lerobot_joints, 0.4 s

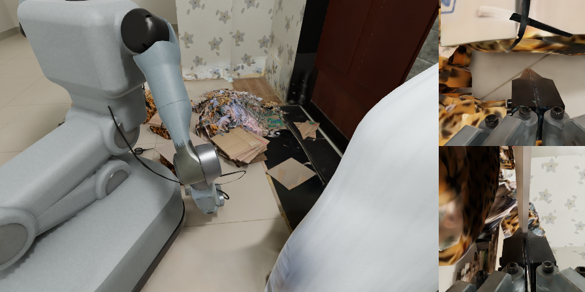R joints -87 58 0 61 -79 8 64, 263 -190 117, 83 55 -3, 3 2 100, 3. L joints -1 -39 84 -52 -29 -28 29, 540 330 128, 29 -50 -81, -94 0 -34, 0. Camera -519 -644 869, 72 33 -61, 42 -91 0
{"right_j1.pos": -86.6, "right_j2.pos": 57.8, "right_j3.pos": -0.2, "right_j4.pos": 60.7, "right_j5.pos": -78.8, "right_j6.pos": 7.6, "right_j7.pos": 63.8, "right_grip.pos": 3, "left_j1.pos": -1.2, "left_j2.pos": -39.4, "left_j3.pos": 83.6, "left_j4.pos": -51.8, "left_j5.pos": -28.9, "left_j6.pos": -27.6, "left_j7.pos": 28.8, "left_grip.pos": 0}

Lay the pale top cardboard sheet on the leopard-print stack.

{"right_j1.pos": -85.4, "right_j2.pos": 59.3, "right_j3.pos": -1.0, "right_j4.pos": 58.0, "right_j5.pos": -79.6, "right_j6.pos": 7.4, "right_j7.pos": 64.9, "right_grip.pos": 0, "left_j1.pos": -0.5, "left_j2.pos": -39.2, "left_j3.pos": 82.1, "left_j4.pos": -51.8, "left_j5.pos": -28.0, "left_j6.pos": -27.3, "left_j7.pos": 29.3, "left_grip.pos": 0}
